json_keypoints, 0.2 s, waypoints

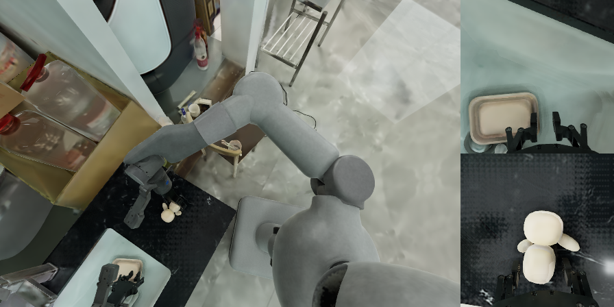R 458 -78 25, -14 29 -95, 94 -27 -22, 56. L 556 211 -62, 2 -43 -90, -99 -13 4, 21. Camera 251 -78 750, 7 -30 -95, -98 -22 0
{"right": {"points": [474.7, -112.3, 138.8, 422.4, -67.2, 33.5, 494.0, -88.0, 16.8]}, "left": {"points": [553.4, 262.8, 46.3, 535.7, 208.3, -61.2, 576.5, 213.6, -62.7]}}

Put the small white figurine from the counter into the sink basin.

{"right": {"points": [477.8, -124.5, 185.1, 424.2, -79.0, 80.5, 496.9, -99.4, 63.0]}, "left": {"points": [547.4, 227.7, 108.1, 523.6, 175.3, 0.5, 567.4, 177.0, -1.0]}}
